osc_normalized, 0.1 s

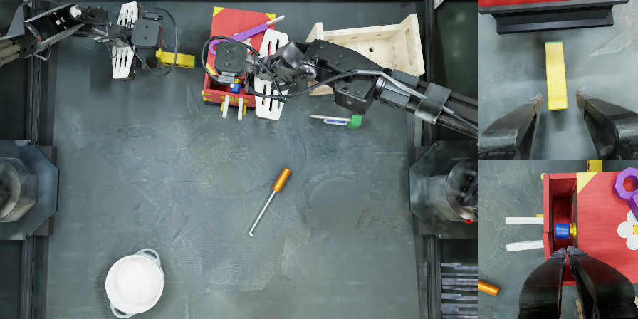R 195 -27 147, 4 44 -90, 99 -12 -1, 0. L 282 157 45, -7 -61 -79, -99 12 0, 35. Camera 3 4 952, 7 -2 -100, 0 -100 2

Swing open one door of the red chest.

[-0.002, 0.002, -0.019, 0.000, 0.000, 0.000, 1.00, 0.000, 0.000, 0.000, 0.000, 0.000, 0.000, -0.19]
